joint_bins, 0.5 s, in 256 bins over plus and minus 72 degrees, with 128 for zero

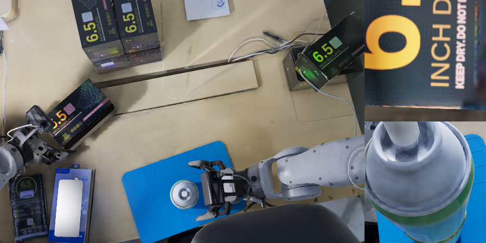R joints 19 -54 -56 -123 -17 0 -20, 239 39 185, -1 91 -41, 100 -2 -8, 119. L joints 34 -26 -4 -66 41 -36 9, 447 367 39, 43 -56 -71, -79 -61 0, 118. Camera 204 64 1148, 21 -3 -98, -14 -99 0

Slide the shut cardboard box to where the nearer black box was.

162 157 121 122 136 101 145 255 128 128 128 129 128 128 128 161
